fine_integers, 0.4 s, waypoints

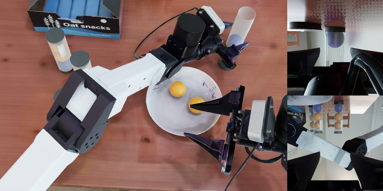R 242 -84 145, 23 96 -16, -97 24 -1, 57. L 521 -216 48, 48 -84 -23, 87 50 -2, 66. Camera -3 6 741, 44 1 -90, 4 -100 1
24249,-8426,14512,-11388,14346,9561,5720,52122,-21599,4815,9247,16235,-7521,6560

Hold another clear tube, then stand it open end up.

23549,-8186,14945,-11402,14162,9793,5772,52212,-21525,4763,9247,16268,-7512,6616
